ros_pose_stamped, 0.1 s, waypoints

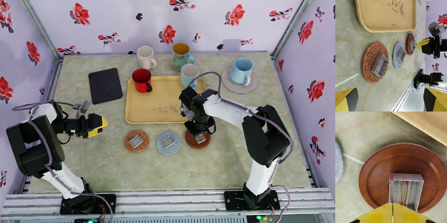R 261 -116 53, -3 1 -100, 50 -87 -2, 0. L 269 262 117, 19 -86 -47, -6 -49 87, 68. Camera -158 16 955, 51 -1 -86, -2 -100 0
right_pose: {position: {x: 0.2614, y: -0.1160, z: 0.0526}, orientation: {x: -0.966, y: -0.257, z: 0.012, w: 0.008}}
right_gripper: {position: 0.0005}
left_pose: {position: {x: 0.2688, y: 0.2618, z: 0.1166}, orientation: {x: 0.857, y: 0.023, z: 0.100, w: 0.504}}
left_gripper: {position: 0.0676}

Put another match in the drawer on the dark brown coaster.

right_pose: {position: {x: 0.2528, y: -0.1294, z: 0.0491}, orientation: {x: -0.972, y: -0.234, z: 0.037, w: -0.002}}
right_gripper: {position: 0.0000}
left_pose: {position: {x: 0.2682, y: 0.2613, z: 0.1160}, orientation: {x: 0.855, y: 0.025, z: 0.100, w: 0.509}}
